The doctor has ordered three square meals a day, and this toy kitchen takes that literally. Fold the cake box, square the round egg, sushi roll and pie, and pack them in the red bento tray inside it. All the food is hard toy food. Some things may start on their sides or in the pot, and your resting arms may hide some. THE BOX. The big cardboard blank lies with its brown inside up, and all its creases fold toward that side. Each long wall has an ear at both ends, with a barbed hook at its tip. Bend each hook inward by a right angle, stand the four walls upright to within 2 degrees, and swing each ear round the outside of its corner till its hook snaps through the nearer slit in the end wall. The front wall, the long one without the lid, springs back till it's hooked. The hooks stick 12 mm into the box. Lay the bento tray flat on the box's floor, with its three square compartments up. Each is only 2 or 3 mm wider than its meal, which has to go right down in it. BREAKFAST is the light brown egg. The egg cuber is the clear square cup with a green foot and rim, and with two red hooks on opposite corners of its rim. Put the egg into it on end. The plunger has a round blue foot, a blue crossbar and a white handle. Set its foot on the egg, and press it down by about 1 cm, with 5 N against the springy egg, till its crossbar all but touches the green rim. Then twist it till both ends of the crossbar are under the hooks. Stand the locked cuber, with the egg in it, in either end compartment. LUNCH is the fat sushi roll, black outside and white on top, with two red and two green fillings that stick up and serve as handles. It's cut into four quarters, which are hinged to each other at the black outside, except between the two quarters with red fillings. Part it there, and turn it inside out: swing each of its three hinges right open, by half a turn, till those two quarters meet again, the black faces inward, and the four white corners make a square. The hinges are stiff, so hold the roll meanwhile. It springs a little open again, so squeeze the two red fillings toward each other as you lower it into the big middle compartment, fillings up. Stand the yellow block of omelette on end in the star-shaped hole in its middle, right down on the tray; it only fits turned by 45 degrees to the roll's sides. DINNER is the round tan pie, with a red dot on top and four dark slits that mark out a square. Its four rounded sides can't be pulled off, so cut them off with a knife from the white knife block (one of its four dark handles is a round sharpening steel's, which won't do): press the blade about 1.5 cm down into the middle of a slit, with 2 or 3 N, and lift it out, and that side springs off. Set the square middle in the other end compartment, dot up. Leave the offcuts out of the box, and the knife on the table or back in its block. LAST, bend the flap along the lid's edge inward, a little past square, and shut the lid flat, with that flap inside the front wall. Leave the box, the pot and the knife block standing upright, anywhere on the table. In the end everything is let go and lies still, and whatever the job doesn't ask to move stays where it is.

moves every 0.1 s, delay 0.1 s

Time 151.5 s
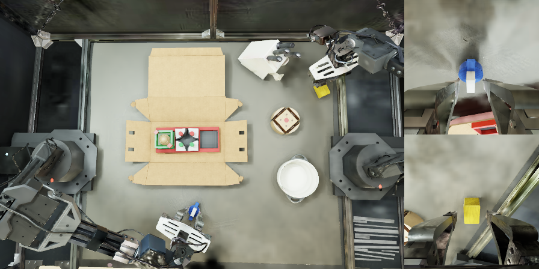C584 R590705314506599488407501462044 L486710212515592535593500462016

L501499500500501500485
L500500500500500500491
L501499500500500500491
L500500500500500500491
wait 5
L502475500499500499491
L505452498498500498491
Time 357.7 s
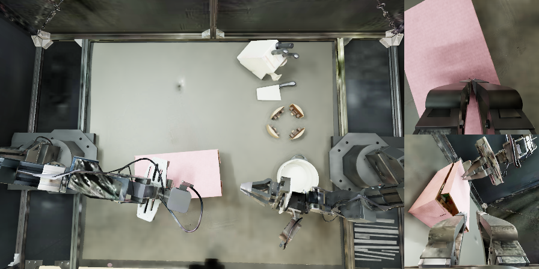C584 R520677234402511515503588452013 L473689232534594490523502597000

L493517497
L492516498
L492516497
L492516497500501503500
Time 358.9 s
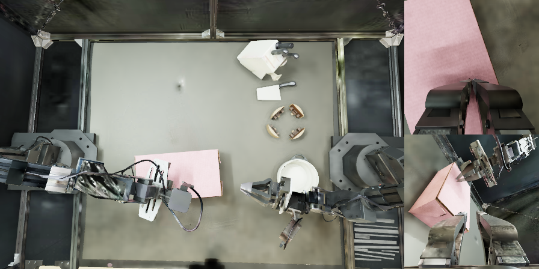C584 R521677234402511515503588452013 L472694231533594489523503597000

L497502500
L497502500
L498502500
L497503500
L498502500
L498502500
L498502500
L498502500
L497502500
L498502500
L498502500
L494479498500500499500
L491457497500500498500
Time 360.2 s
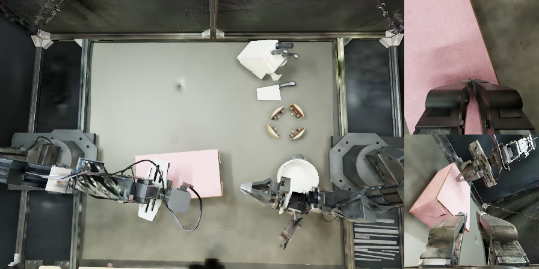C584 R521677234402511515503588452013 L471694231531594489523503597000

L480456497499500497500
L474466497499500496500
L468478497
L464483497
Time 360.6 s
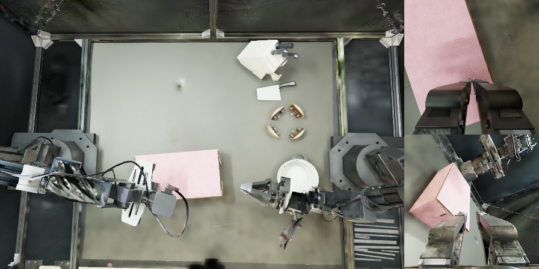C584 R521677234402511515503588452013 L461684230531594489523504597000

L465483498
L468484498
L480488499
L484491499500500500500
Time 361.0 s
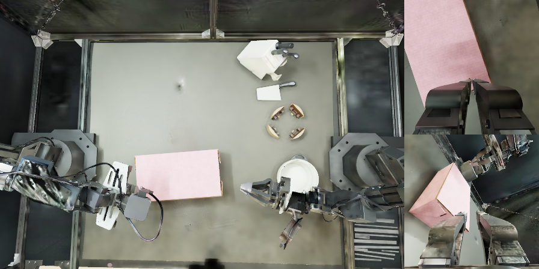C584 R521677234402511515503588452013 L449680229532594489524503597000

L485492500
L485492499
L488493499
L491494500
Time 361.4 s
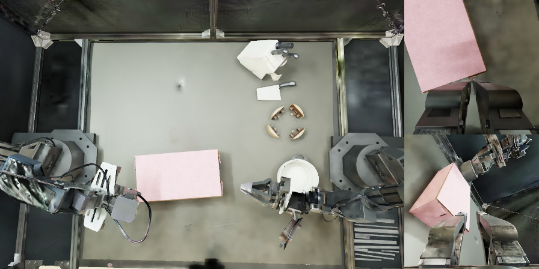C584 R521677234402511515503588452013 L444678229531594489523504597000

L493495501
L494496500500500500500
L494496500
L494496500
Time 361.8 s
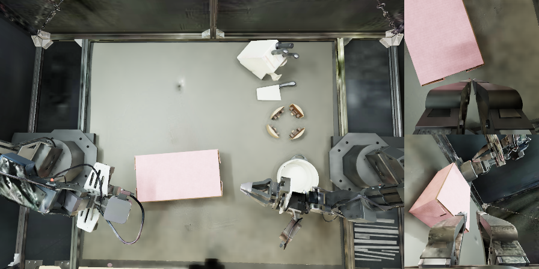C584 R521677234402511515503588452013 L441678229530595489524503597000

L496495500
L498496499
L501497500
L502497500
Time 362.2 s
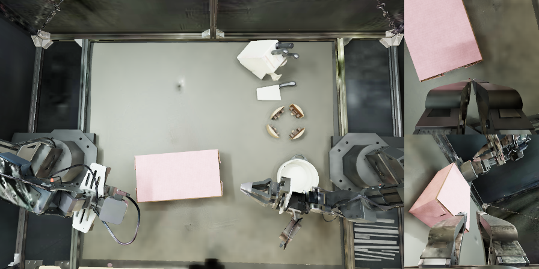C584 R521677234402511515503588452013 L439677229530595489524504597000

L502497501
L502497501
L502498500
L502498500
L502498500
L502499500
L502499500
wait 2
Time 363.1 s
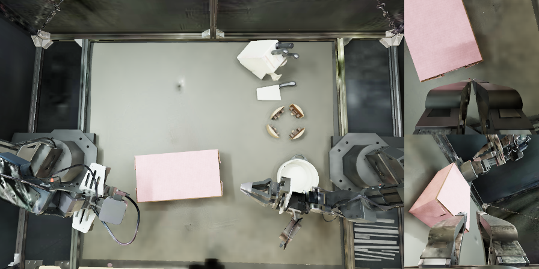C584 R521677234402511515503588452013 L439677229531595489524504597000

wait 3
R500500500500500500527 L501499500500500500540
R500500500500500500527 L500499500500500500540
R500500500500500500515 L500499500500500500530
L500500500500500500511
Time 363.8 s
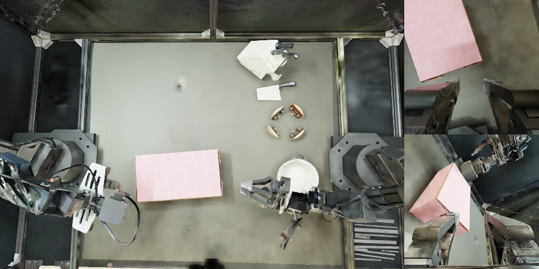C584 R521677234402512515503588452039 L439676229531594489524504597038

hold
hold
hold
hold
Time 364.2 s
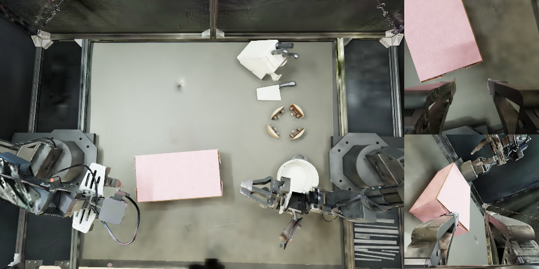C584 R521677234402512515503588452039 L439676229531594489524504597039

hold
hold
hold
hold
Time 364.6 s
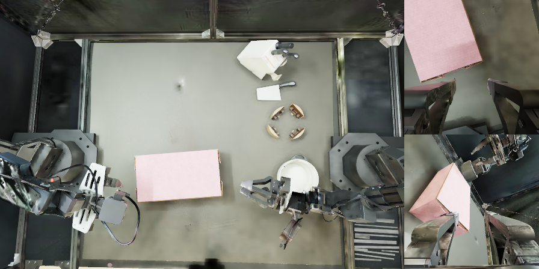C584 R521677234402512515503588452039 L439676229531594489524504597039

hold
hold
hold
hold
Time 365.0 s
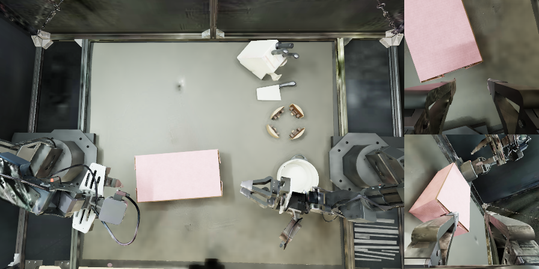C584 R521677234402511515503588452039 L439676229531594489524504597039

hold
hold
hold
hold
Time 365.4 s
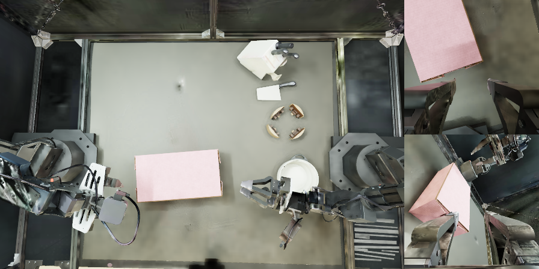C584 R521677234402511515503588452039 L439676229531594489524504597039

done
